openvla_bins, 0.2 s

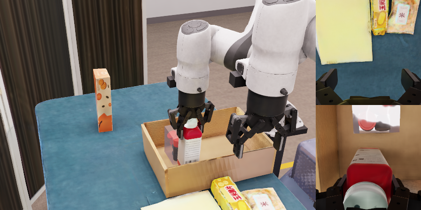R 96 80 1114, 1 85 53, 94 -18 27, 51. L 213 96 800, 0 85 52, 96 -15 24, 85. Camera 810, 0 -86 -51

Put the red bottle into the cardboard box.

128 134 132 128 128 128 34 128 128 128 128 128 128 255
